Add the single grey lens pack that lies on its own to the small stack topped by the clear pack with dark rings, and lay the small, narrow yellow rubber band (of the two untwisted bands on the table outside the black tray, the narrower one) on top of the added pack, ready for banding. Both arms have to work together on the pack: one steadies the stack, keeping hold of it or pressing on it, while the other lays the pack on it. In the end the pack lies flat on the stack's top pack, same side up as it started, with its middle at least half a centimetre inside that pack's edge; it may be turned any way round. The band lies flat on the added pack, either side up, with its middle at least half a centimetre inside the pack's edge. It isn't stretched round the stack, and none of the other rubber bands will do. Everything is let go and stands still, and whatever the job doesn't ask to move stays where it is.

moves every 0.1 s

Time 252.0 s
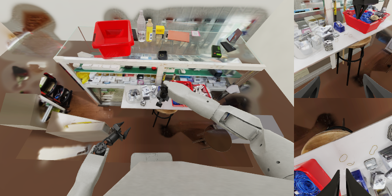C560 R530694353500600500410500544009e605619276 L462684298557534574579500439066e423629155 E500560

B519507501
B518507501
B518507501
B518507501
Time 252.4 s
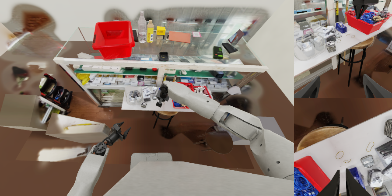C561 R533694352500600500410500544009e609619275 L465684297557534575579500439066e427630154 E500560

B518507501
B519507501
B519507501
B519507501
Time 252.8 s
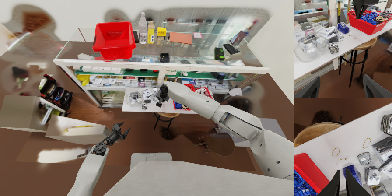C560 R534693354500600500410500543009e610617279 L466683299556534575580500440066e429628155 E500560

B518507501
B518507501
B518507501
B518507501
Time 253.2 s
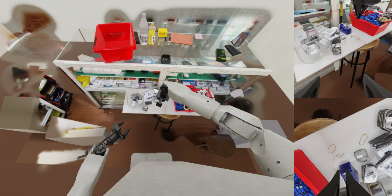C560 R525694356500600500411500545009e600618278 L457684302558534574579500438066e417629159 E500560

B518508501
B519507500
B519507500
B519507501
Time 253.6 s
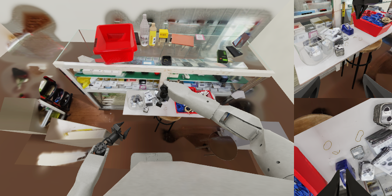C560 R534691353500600500410500544009e609616277 L466681299557534574579500439066e427627156 E500560

B519507501
B518507501
B518507501
B518507501
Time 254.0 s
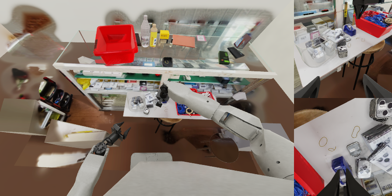C560 R536692355500600500411500545009e610616278 L467682302558534574579500438066e426627159 E500560

B518507501
B518507501
B518507501
B519507501
